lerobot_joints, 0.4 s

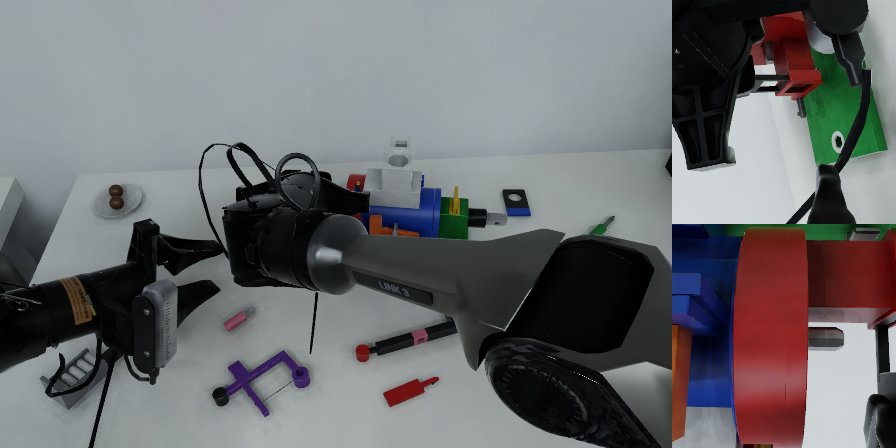R joints 54 144 -117 -69 56 -83, 484 68 101, 85 -14 -50, 16 99 -1, 4. L joints 11 115 -39 69 -62 63, 380 185 78, 60 -71 -36, -32 20 -93, 43. Camera -12 20 547, 69 4 -72, 0 -100 -5
{"right_j1.pos": 54.4, "right_j2.pos": 144.3, "right_j3.pos": -116.8, "right_j4.pos": -69.0, "right_j5.pos": 56.4, "right_j6.pos": -82.6, "right_grip.pos": 4, "left_j1.pos": 11.1, "left_j2.pos": 115.4, "left_j3.pos": -38.9, "left_j4.pos": 69.3, "left_j5.pos": -61.6, "left_j6.pos": 63.1, "left_grip.pos": 43}

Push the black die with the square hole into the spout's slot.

{"right_j1.pos": 54.4, "right_j2.pos": 144.8, "right_j3.pos": -116.5, "right_j4.pos": -69.5, "right_j5.pos": 56.1, "right_j6.pos": -81.8, "right_grip.pos": 0, "left_j1.pos": 11.1, "left_j2.pos": 115.4, "left_j3.pos": -38.9, "left_j4.pos": 69.3, "left_j5.pos": -61.6, "left_j6.pos": 63.1, "left_grip.pos": 44}
